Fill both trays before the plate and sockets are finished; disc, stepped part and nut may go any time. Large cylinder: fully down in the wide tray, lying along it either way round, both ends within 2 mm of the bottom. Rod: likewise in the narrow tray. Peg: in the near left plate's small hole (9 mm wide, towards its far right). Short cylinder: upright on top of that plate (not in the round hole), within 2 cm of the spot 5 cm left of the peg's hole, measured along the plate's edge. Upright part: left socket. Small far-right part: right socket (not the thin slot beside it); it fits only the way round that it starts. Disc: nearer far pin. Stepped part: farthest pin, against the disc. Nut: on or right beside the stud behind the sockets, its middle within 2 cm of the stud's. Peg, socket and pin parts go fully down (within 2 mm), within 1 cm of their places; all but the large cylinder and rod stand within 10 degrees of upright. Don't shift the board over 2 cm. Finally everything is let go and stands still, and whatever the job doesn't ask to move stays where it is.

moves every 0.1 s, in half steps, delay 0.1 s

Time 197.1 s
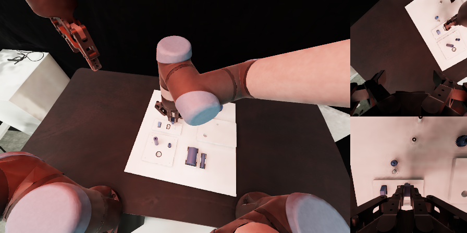C558 R498623319500600500598500479011 L447562328499600502571502430085

R490504497
hold
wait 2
R496506497491498491490
R494510497485498482490
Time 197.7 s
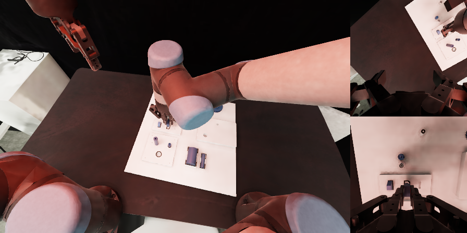C558 R497624319501600499598499479011 L447562328499600502571502430085

R494508499486500484490
R496506501486500484490
R498506502485500482490
R498506502487500482490
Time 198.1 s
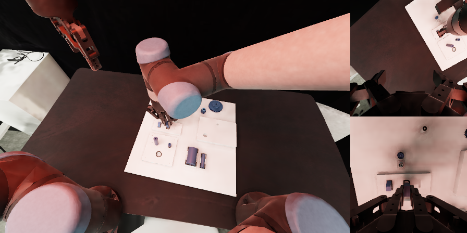C558 R496625319513598489597485480011 L447562328499600502571502430085

R498506500493500491490
R498504500497500495490
R498506500
R500504498
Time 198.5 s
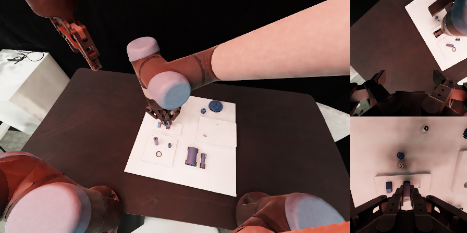C558 R496626319518597486596480481011 L447562328499600502571502430085

R500504498
R498502500
R498502502
R498502502
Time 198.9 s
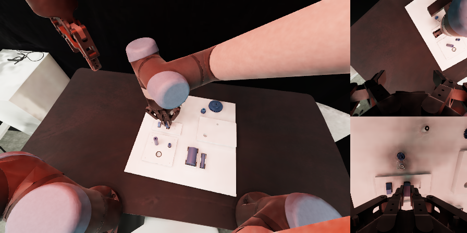C558 R496627320518597485596479481011 L447562328499600502571502430085

R497502504
R497502504
R497502504503500505490
R499500504507500507490
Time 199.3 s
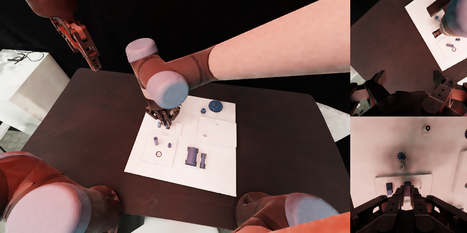C558 R496627320518597485596479481011 L447562328499600502571502430085

R500500502509500509490
R500500502509500509490
R500500502508500511490
R500500502509500509490
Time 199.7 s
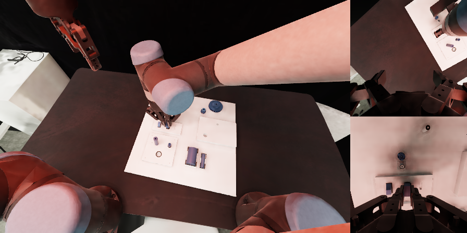C558 R496628319514598489597484480011 L447562328499600502571502430085

R500498502509500509490
R502500500509500509490
R502500500508500511490
R502500500507500509490
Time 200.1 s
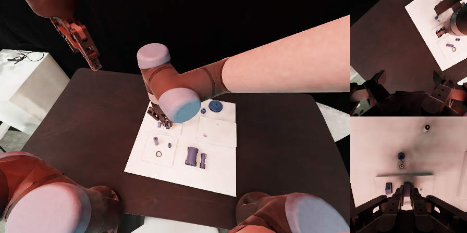C558 R496628319507600494598492480011 L447562328499600502571502430085

R502498500507500509490
R502500500508500511490
R502500500508500511490
R502500500505500507490
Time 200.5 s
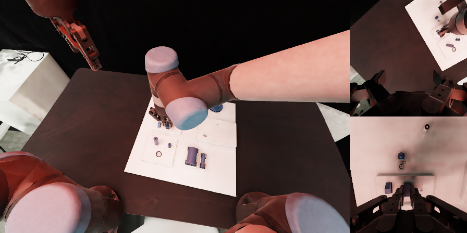C558 R497629319501600499598499480011 L447562328499600502571502430085

hold
hold
hold
R500498500502500500514
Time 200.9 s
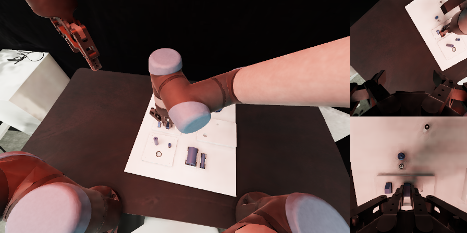C558 R497629319500600499598500480011 L447562328499600502571502430085

R500498500502500500513
R500498500500500500513
hold
R500494500
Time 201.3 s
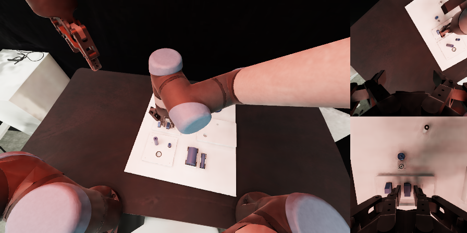C558 R497628319500600500598500480024 L447562328499600502571502430085

R500490500
R500484500
R500482500
R519460509500500500526
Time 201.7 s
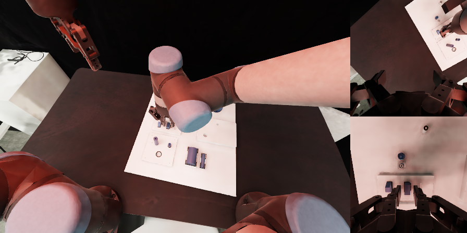C558 R497626319500600500598500480024 L447562328499600502571502430085

R536442519500500500526
R532454517502500500524
R511480508500500500511
hold
